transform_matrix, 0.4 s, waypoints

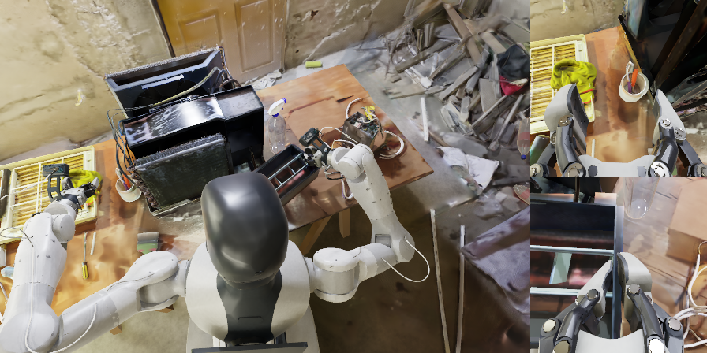R 470 -224 206, 55 54 -64, 69 -72 -1, 3. L 346 543 295, 88 5 -47, 6 -100 1, 78. Camera -185 -46 1226, 49 -2 -87, -4 -100 -1
right matrix: 0.466 0.695 0.548 0.470 0.441 -0.719 0.537 -0.224 0.767 -0.008 -0.641 0.206; gripper: 0.003
left matrix: 0.470 0.065 0.880 0.346 0.043 -0.998 0.051 0.543 0.882 0.014 -0.471 0.295; gripper: 0.078

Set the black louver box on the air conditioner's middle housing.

right matrix: 0.370 0.809 0.456 0.452 0.520 -0.587 0.621 -0.142 0.770 0.007 -0.638 0.328; gripper: 0.000
left matrix: 0.468 0.065 0.881 0.347 0.045 -0.998 0.050 0.543 0.882 0.016 -0.470 0.295; gripper: 0.079
